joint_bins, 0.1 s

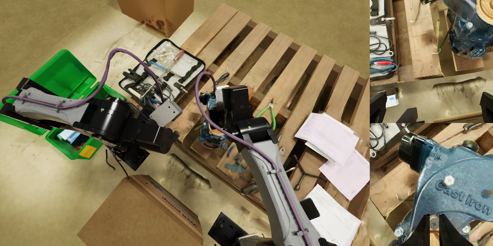R joints 49 106 99 -50 0 0, 310 49 218, 36 42 -84, 76 -65 0, 8. L joints -68 63 72 -81 -30 -53, 152 155 261, 56 -8 -82, -17 -99 -3, 89. Camera 56 5 768, 26 20 -95, 61 -79 0

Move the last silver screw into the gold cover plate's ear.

128 128 127 129 128 128 0 128 128 128 128 128 128 255
